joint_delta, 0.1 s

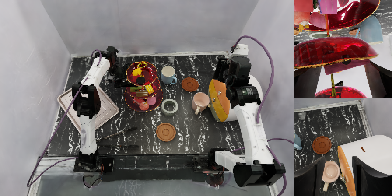R joints 3 65 74 -34 13 4, 344 -327 329, 90 -20 -39, -21 -98 3, 49. L joints -10 129 119 -72 36 -96, 436 90 152, 1 -59 -81, 99 -11 9, 76. Camera -161 9 965, 50 2 -86, -1 -100 -3

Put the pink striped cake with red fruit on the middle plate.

R652399330541723618504 L513505509481544516501
